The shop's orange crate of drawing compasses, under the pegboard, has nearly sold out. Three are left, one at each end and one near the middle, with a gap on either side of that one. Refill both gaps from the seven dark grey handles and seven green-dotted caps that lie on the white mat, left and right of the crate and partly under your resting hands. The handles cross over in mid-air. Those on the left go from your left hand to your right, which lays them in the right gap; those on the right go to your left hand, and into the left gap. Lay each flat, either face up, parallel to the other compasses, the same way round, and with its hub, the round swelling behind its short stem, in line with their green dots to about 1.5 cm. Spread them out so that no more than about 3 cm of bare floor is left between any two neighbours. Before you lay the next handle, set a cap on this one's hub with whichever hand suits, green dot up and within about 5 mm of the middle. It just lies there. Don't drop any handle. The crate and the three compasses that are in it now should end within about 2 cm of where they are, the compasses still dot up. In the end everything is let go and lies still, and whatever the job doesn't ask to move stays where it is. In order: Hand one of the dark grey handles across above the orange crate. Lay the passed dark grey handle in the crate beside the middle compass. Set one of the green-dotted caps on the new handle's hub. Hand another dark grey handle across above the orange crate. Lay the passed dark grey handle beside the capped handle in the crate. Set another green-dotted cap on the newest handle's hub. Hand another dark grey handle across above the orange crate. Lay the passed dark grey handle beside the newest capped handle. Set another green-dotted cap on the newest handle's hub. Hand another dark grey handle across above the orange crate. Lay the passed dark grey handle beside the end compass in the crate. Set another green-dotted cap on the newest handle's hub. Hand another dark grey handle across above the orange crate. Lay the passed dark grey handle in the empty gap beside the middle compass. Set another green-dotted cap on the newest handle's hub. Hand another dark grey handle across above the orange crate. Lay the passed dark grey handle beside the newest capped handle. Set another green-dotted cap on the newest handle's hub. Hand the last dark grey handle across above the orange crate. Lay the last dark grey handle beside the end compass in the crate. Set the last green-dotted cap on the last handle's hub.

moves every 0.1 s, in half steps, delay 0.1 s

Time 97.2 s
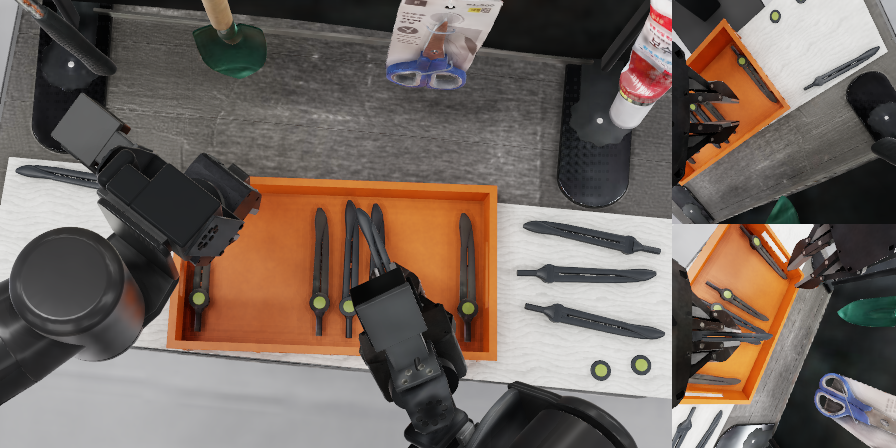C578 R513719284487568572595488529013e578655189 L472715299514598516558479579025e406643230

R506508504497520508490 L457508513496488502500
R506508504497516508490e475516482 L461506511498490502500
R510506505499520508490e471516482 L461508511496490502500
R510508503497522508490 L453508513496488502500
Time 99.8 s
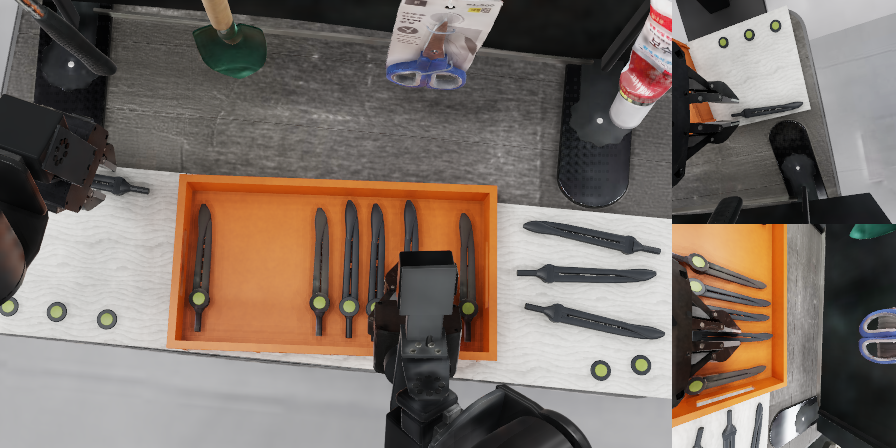C578 R519732288502571570600500496013e564662185 L436720310505599510530490595025e399638231

R496502502e509496511 L437512522496482502500
R496502500e511494511 L441514520498484502500
R502500504502498498514 L451514515498486502500
R504500502500498498509 L459514513496488502500
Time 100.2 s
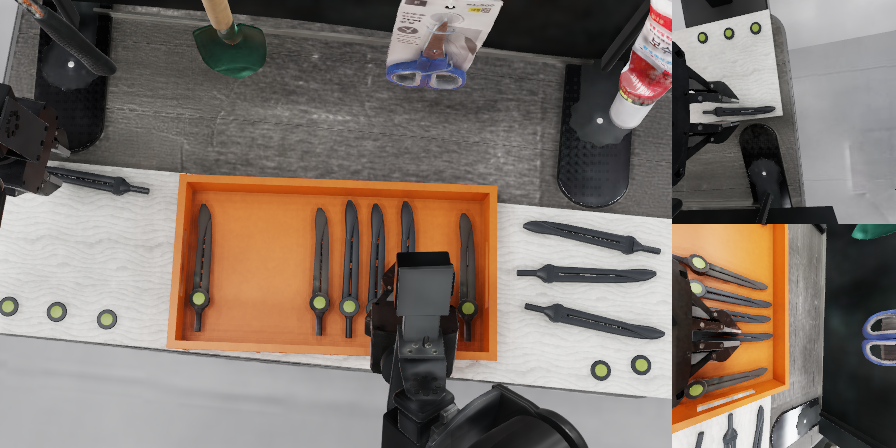C578 R518733288502571571600501496014e565661186 L424723313502600508519492598025e400637233

R502500500500498498506 L479508509
L492502507
R500490500
R500480500
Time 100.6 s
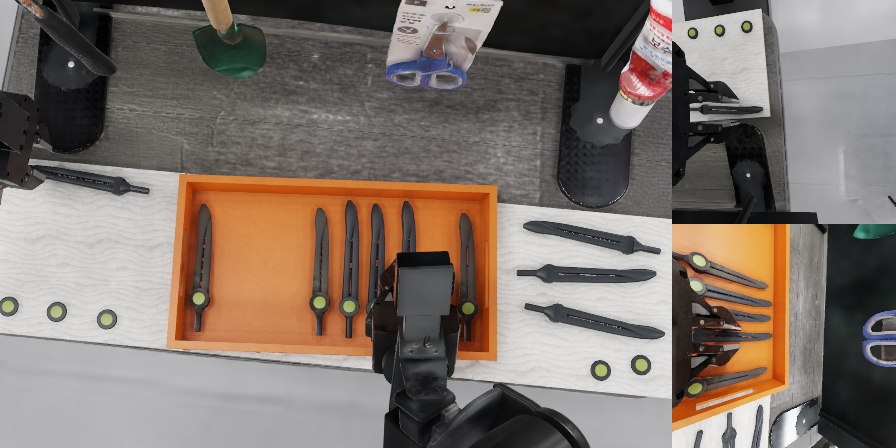C578 R518732288502571571600500497021e566661186 L422724314501600507517493598025e401637234

R500464500498498500511
R502454502498498498511
R514442499490486495507
R522438493481476491500e558470534
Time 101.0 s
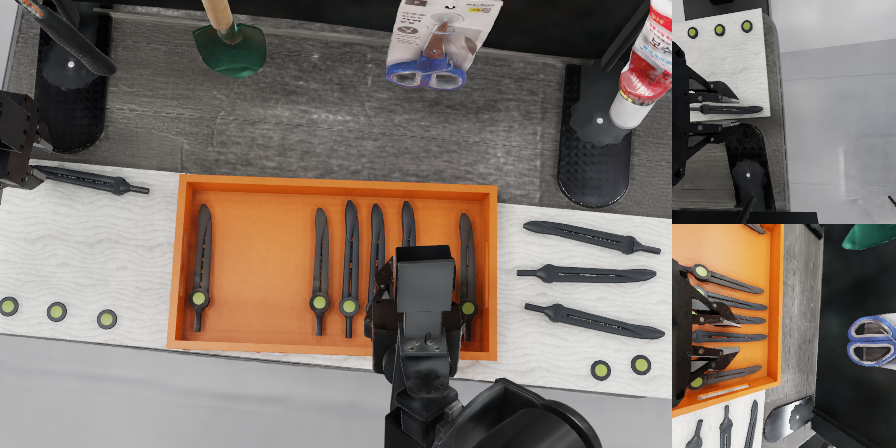C578 R517725286499575566600499502030e571659188 L421724314501600507516493598025e401637234

R552448495483472487500
R565466488483472487500
R575486479479472485500
R573490479479472487500
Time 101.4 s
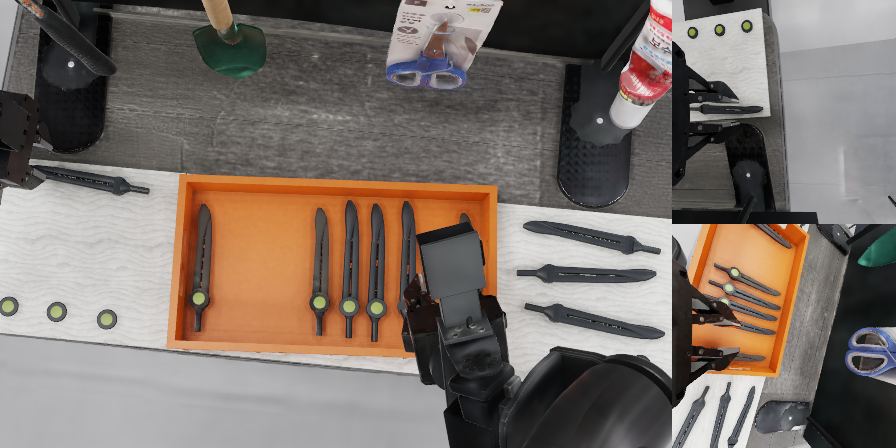C578 R527719281493585553597493524030e583652193 L421724314501600507516493598025e401637234

R575492479481472487500
R573494477481472487500
R572496475479472485500
R572496475479472485500
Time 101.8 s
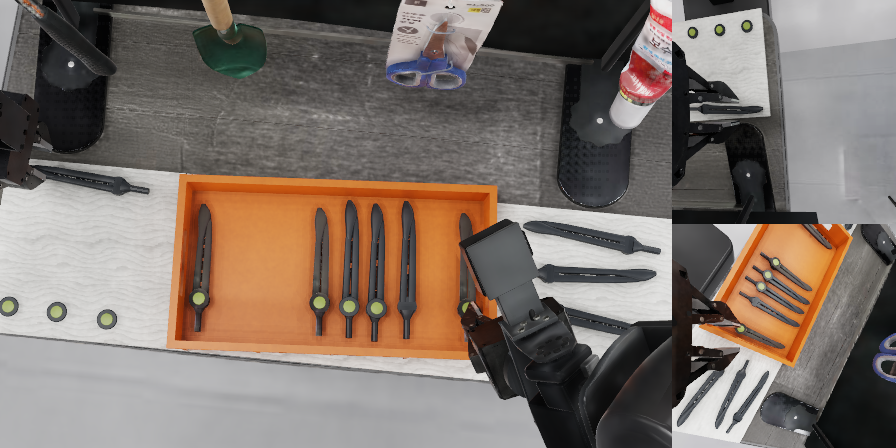C578 R540719275490592537589492545030e592642198 L421724314501600507516493598025e401637234

R573496477479474485500
R574496475479474485500
R573496477479472487500
R569498477481474487500
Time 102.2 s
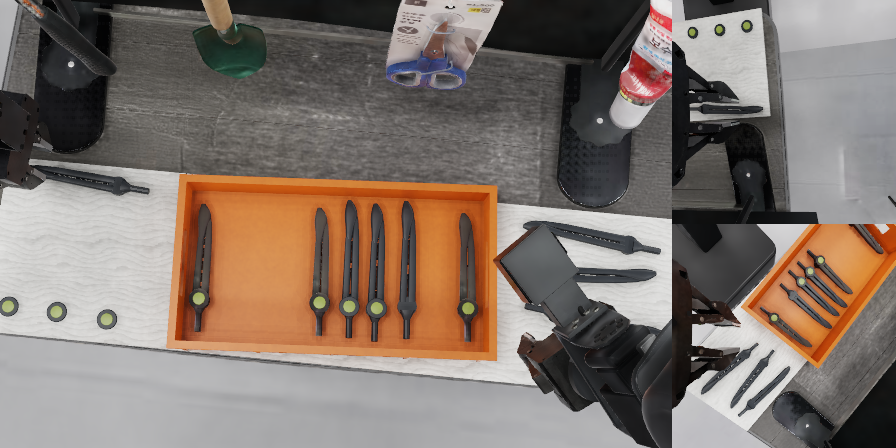C578 R553719268492598519577494563030e598633203 L421724314501600507516493598025e401637234

R547496489489484491500
R536504492489486493500
R531512488489484493500
R531514490489486493500
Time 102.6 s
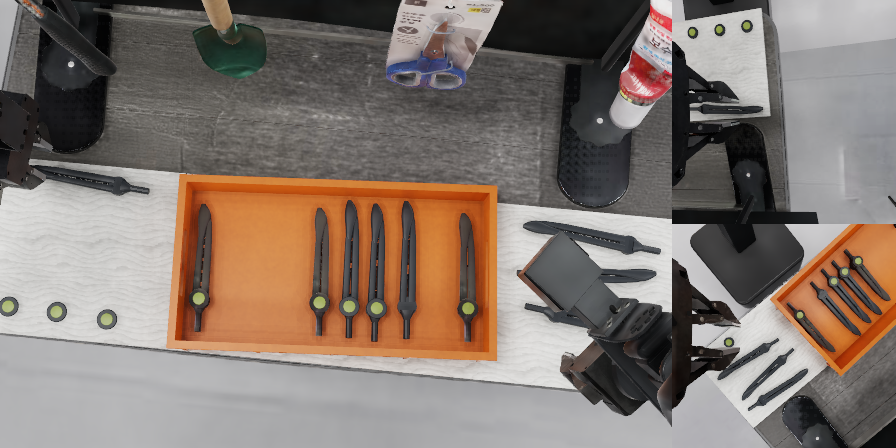C578 R561720265495599510569496573030e601627206 L421724314501600507516493598025e401637234

R528510492492490495500
R518504497496494496500
R514506497496496496500e503484512
R512510495496496496500e501484514
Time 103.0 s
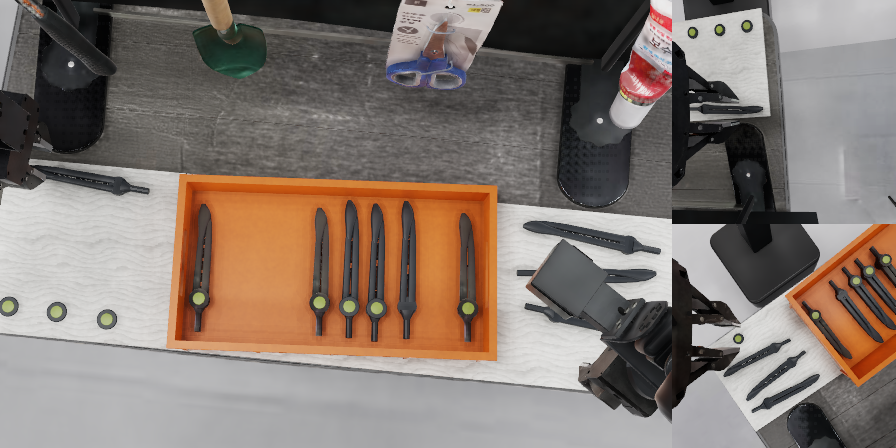C578 R564722263497600504564499576030e602624208 L421724314501600507516493598025e401637234

R516508499496494496500
R512506499496494496500
R514508497496494496500
R508508495496494498500
